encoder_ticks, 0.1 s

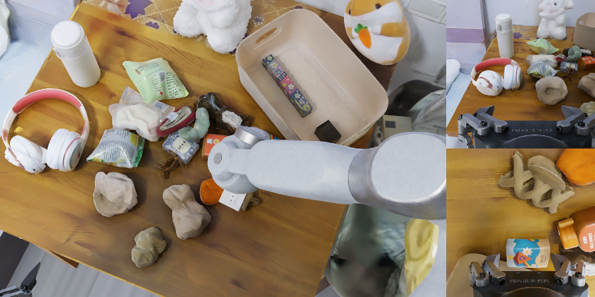R joints -155 -85 72 79 -8 -21 -48, 574 -91 25, 44 -20 -88, 42 91 0, 79. L joints 128 -72 -75 -136 -28 31 30, 302 347 188, 79 -20 -58, -24 -97 0, 102. Camera 148 -17 1156, 35 2 -94, 5 -100 0
282,1080,2866,2945,1962,1810,1497,79,3509,1226,1196,497,1725,2404,2393,102

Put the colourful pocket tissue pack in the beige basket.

254,1090,2892,2929,1921,1814,1476,78,3509,1226,1196,497,1725,2404,2393,102
